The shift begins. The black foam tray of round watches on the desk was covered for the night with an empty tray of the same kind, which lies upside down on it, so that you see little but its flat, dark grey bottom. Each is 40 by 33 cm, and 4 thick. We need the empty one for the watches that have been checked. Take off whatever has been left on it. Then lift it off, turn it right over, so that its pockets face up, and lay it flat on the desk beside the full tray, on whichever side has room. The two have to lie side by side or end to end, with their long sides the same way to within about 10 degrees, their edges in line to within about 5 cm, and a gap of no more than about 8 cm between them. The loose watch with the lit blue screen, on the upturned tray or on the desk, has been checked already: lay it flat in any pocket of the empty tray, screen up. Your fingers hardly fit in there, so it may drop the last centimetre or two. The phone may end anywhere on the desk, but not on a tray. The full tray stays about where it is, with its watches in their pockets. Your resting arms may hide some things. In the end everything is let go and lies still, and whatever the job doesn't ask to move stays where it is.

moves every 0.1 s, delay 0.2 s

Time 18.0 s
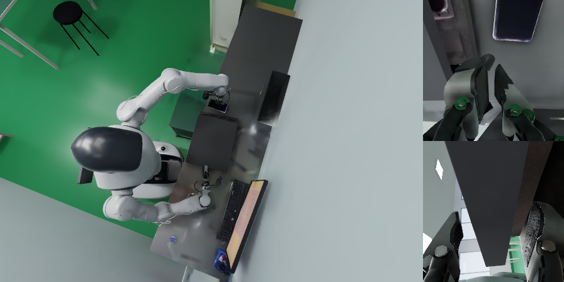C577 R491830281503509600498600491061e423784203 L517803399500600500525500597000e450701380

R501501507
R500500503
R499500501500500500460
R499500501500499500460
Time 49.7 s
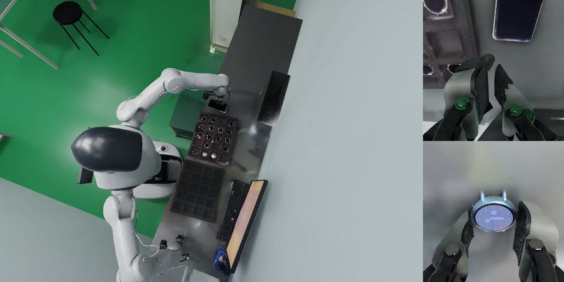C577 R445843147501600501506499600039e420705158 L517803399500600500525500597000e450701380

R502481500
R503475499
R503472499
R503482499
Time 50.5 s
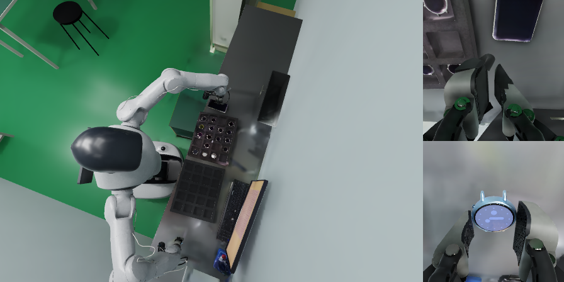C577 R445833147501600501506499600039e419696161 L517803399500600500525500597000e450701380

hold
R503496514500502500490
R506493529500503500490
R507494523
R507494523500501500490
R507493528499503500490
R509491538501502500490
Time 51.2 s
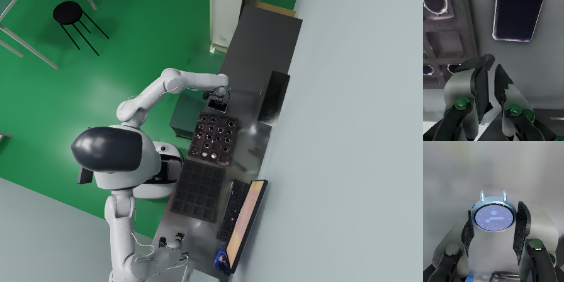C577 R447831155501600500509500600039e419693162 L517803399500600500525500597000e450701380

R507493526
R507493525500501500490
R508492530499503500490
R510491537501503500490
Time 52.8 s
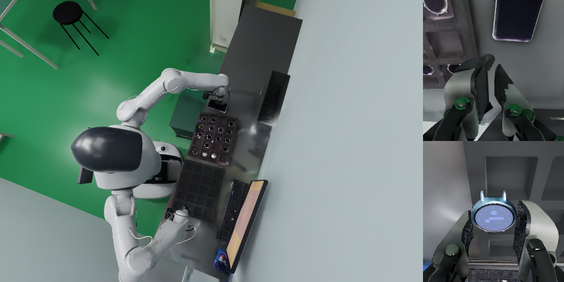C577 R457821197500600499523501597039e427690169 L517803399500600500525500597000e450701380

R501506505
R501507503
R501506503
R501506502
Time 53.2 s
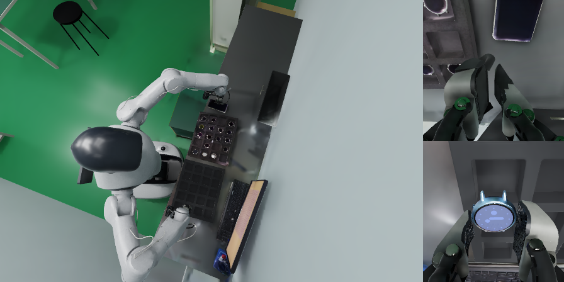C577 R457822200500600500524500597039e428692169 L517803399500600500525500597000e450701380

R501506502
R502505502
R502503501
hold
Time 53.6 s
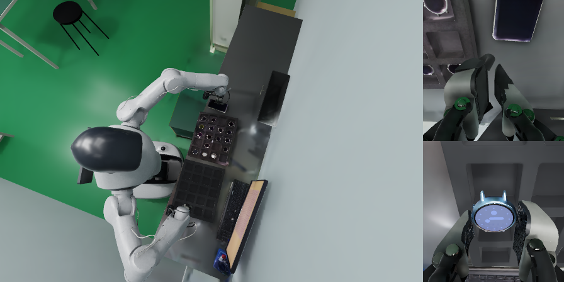C577 R458825201500600500524500597039e430694169 L517803399500600500525500597000e450701380

hold
hold
R501510500500501499490
R501518499
R498517499
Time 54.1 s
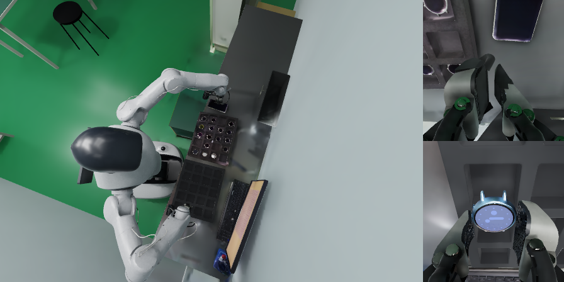C577 R458826201501600500524500597039e431695169 L517803399500600500525500597000e450701380

R499514500
R500512500
R499511500
R500509500
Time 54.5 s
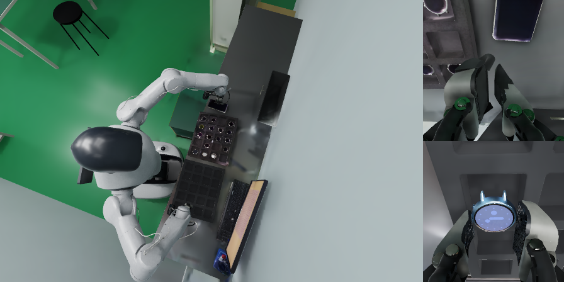C577 R458832201501600500525500597039e434700169 L517803399500600500525500597000e450701380

R500508500
R501505500
R500505500
R501505501
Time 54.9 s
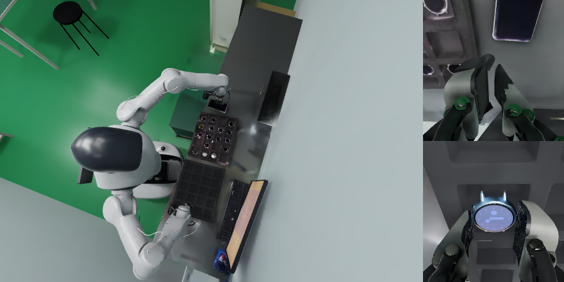C577 R458835201501600500525500597039e435703170 L517803399500600500525500597000e450701380

R500506500
R501505500
R501502500
hold
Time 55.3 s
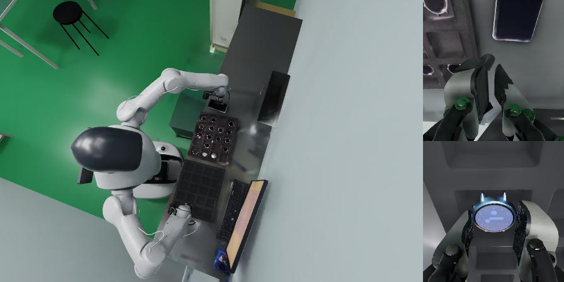C577 R458837201500600500525500597039e436704170 L517803399500600500525500597000e450701380

R501500500501500500514
R501500500501500500508
R500500499500500499505
hold
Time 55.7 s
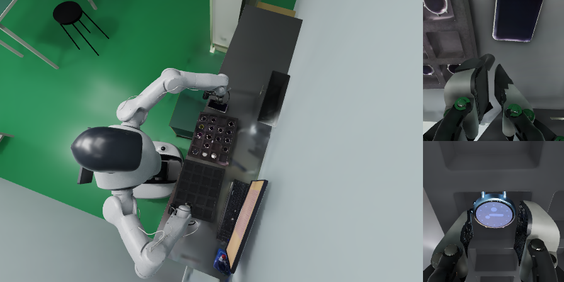C577 R458837201500600500525499597042e437705170 L517803399500600500525500597000e450701380

hold
hold
hold
hold
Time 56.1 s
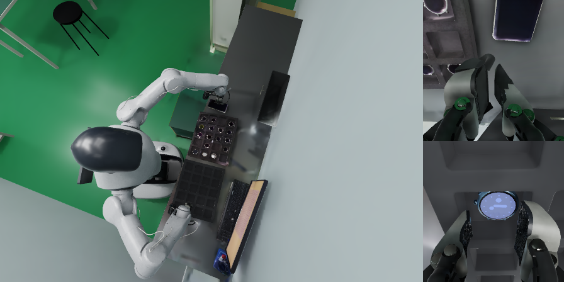C577 R458837201501600500525499597042e436704170 L517803399500600500525500597000e450701380

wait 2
R500490500
R500480500
R499467503502500505518
R495459504503500509515
R495453503503500510532
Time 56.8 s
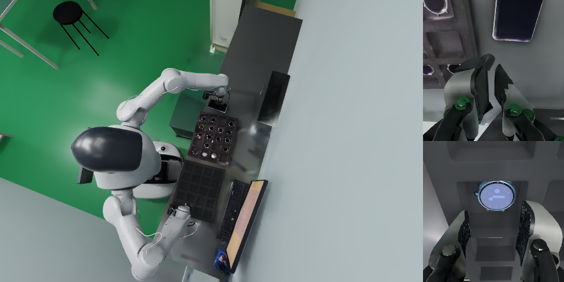C577 R457832200499600501525500597048e434700169 L517803399500600500525500597000e450701380

R492451504503500512525
R493457504502500511531
R495463503502500509519
R497479502501500504511
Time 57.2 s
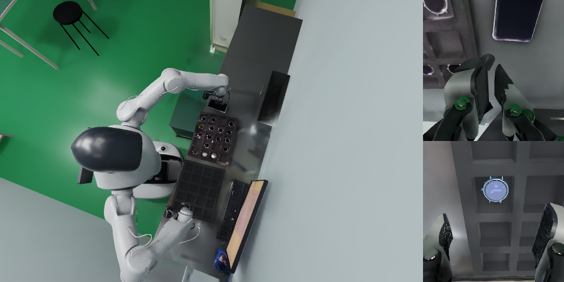C577 R452815202481598505525499597085e428688171 L517803399500600500525500597000e450701380

R502493501
hold
hold
hold
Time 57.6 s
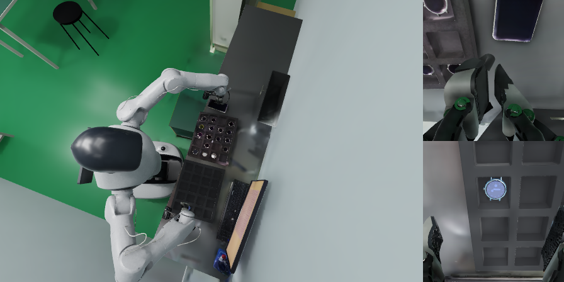C577 R452808202476597507525500597100e426684173 L517803399500600500525500597000e450701380

L500500500500500500540
L500500500500500500540
L500500500500500500540
L500500500500500500540
L500500500500500500540
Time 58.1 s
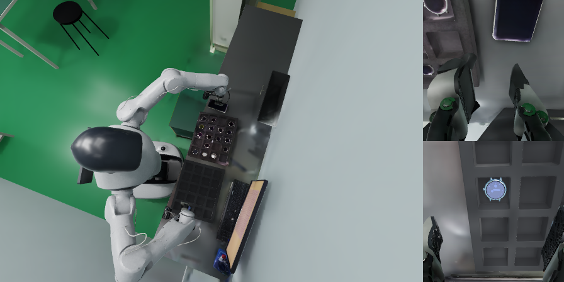C577 R451808202476597507525500597100e426684173 L517803399500600500525500597036e450701380

L500500500500500500540
L500500500500500500528
L500500500500500500514
hold
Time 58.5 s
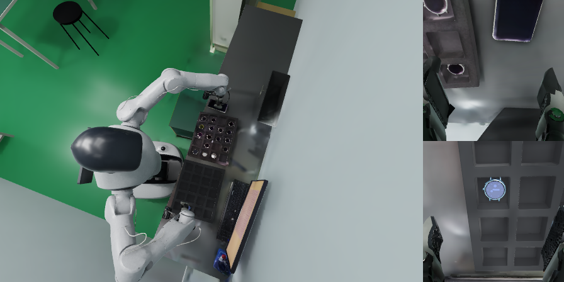C577 R452808203476597507525500597100e426684173 L517803399500600500525500597091e450701380

hold
hold
hold
hold
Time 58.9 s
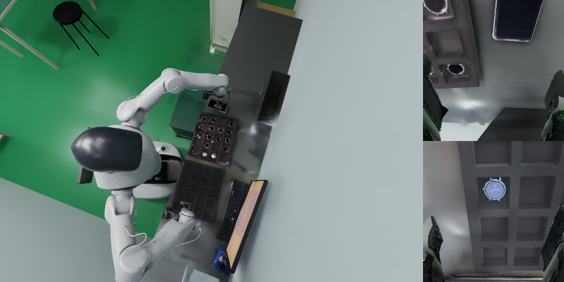C577 R452808203476597507525500597100e426684173 L517803399500600500525500597099e450701380

hold
hold
hold
hold
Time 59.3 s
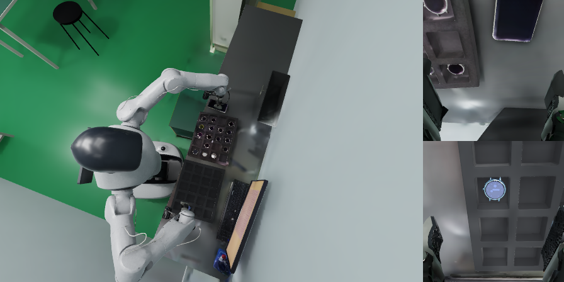C577 R451808203476597507525500597100e426684173 L517803399500600500525500597099e450701380

hold
hold
hold
hold
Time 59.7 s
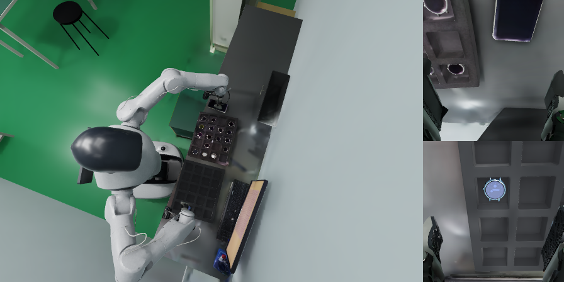C577 R451808203476597507525500597100e426684173 L517803399500600500525500597099e450701380

hold
hold
hold
hold
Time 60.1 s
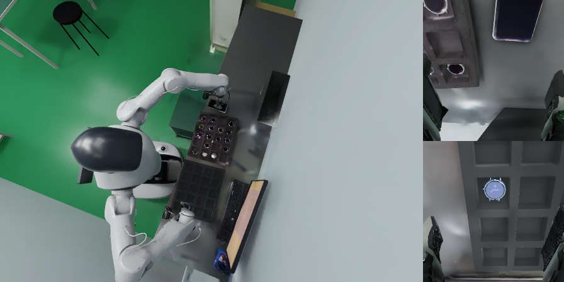C577 R451808203476597507525500597100e426684173 L517803399500600500525500597099e450701380

done
